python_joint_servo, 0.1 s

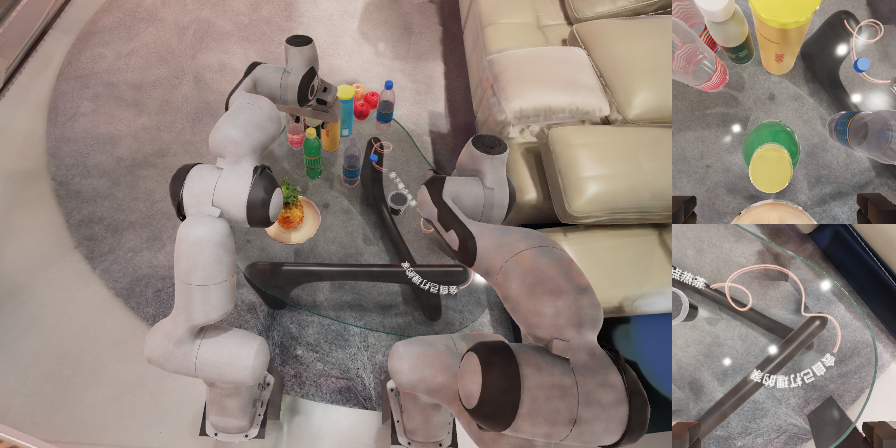R joints 6 -32 -14 -153 -9 121 85, 362 -298 309, 1 0 -100, -64 -77 0, 78. L joints -8 36 -5 -75 0 112 49, 716 96 275, 1 -5 -100, -28 -96 4, 77. Camera -181 -21 1175, 51 2 -86, 4 -100 0
right.servo_j([0.113, -0.562, -0.240, -2.668, -0.153, 2.119, 1.477])
right.gripper.move(0.078)
left.servo_j([-0.142, 0.630, -0.085, -1.304, 0.007, 1.949, 0.861])
left.gripper.move(0.077)

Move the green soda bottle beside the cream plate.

left.servo_j([-0.163, 0.689, -0.065, -1.219, 0.040, 1.906, 0.822])
left.gripper.move(0.078)
